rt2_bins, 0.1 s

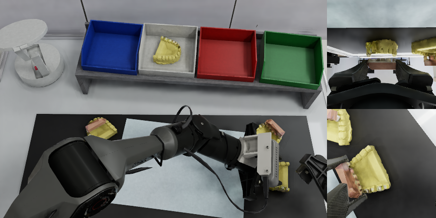R 188 -300 112, 42 8 -90, -60 -72 -34, 76. L 233 -238 60, -15 -83 -54, 98 -18 0, 51. Camera 1 -1 770, 48 0 -88, -2 -100 -1

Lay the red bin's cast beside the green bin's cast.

0 128 128 128 128 128 128 62 128 128 128 128 128 128 152
